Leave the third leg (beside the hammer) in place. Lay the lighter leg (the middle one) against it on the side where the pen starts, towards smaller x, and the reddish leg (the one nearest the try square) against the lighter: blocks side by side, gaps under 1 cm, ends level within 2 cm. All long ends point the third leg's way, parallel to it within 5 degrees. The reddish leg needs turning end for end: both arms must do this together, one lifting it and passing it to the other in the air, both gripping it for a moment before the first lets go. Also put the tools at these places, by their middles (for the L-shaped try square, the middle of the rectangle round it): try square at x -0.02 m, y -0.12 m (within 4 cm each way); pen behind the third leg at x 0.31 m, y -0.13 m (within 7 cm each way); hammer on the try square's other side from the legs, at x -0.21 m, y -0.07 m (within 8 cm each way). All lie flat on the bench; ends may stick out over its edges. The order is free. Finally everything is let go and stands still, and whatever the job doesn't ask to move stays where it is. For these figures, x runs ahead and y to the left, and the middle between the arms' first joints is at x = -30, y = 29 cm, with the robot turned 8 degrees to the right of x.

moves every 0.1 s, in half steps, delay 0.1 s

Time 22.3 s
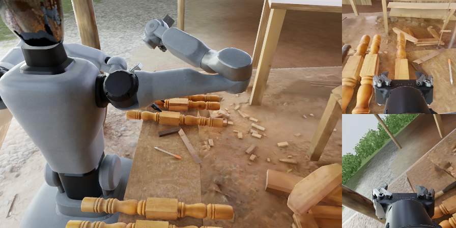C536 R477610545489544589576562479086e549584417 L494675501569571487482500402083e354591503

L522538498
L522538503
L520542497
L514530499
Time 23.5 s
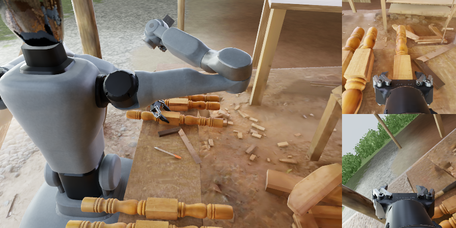C536 R477610545489544589576562479086e549584417 L501689500569571487482500402083e364600504

L503508500
L502504499500502500460
L502502499502502499460
L501502502502500499460
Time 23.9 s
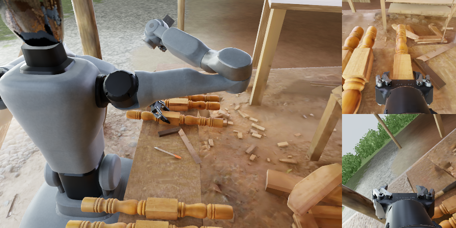C536 R477610545489544589576562479086e549584417 L501690500569571487482500402052e364601504

L501502502500500500460
L500502500500500500460
L500502500500500500460
L500502500501500502460
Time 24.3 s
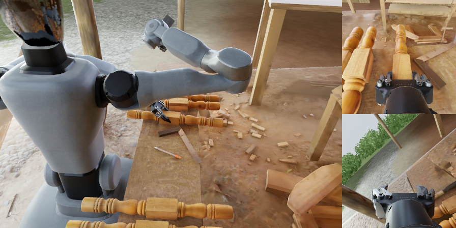C536 R477610545489544589576562479086e549584417 L501690500569571487481500402052e364601504

hold
hold
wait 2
L500470500
L498438501
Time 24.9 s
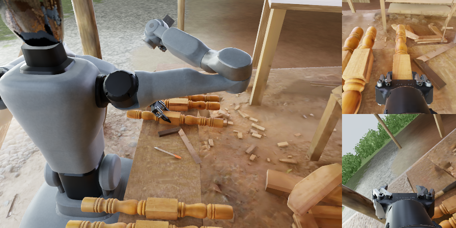C536 R477610545489544589576562479086e549584417 L501689500568573487482500402052e364598504

L502400512505496496490
L503376520509492493490
L498380532515486490490
L492394542521482491490
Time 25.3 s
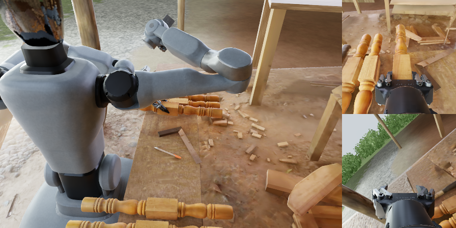C536 R477610545489544589576562479086e549584417 L498671505569572497489506401052e359590504

L487412544522482493490
L488420543524482491490
L487428544524480491490
L487430544524480491490
